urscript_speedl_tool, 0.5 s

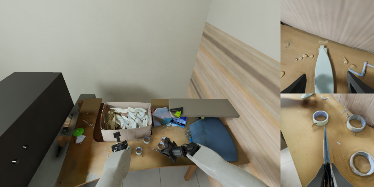R 148 839 475, -72 62 32, 40 -1 92, 9. L -143 891 539, -25 78 57, 92 0 40, 59. Base. Camera 916, 0 61 79, 100 -1 0

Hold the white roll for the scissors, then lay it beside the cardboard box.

speedl(in_tool([0.000, 0.000, 0.000, 0.00, 0.00, 0.00]), a=5) # right
rq_move(255) # right
speedl(in_tool([0.006, 0.053, -0.102, -0.28, 0.12, 0.31]), a=5) # left
rq_move(44) # left
set_base([0.000, 0.000, 0.000])
